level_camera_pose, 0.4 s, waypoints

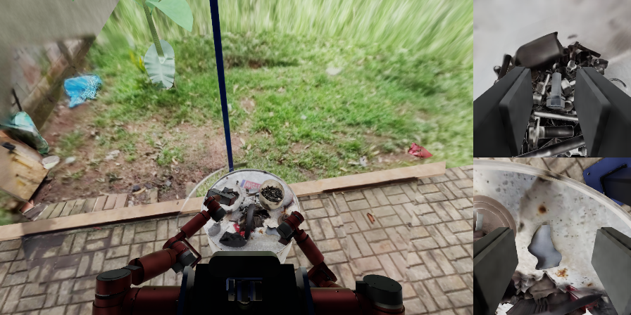R 223 1193 478, -6 99 13, -48 8 -87, 53. L -96 1201 736, 29 75 60, 90 0 -44, 29. Camera 1292, -3 75 66, 100 3 0
R556798369494599513452508413053 L476800434529575560590500456029

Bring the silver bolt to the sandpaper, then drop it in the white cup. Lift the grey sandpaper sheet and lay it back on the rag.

L473788428529575560590500456028
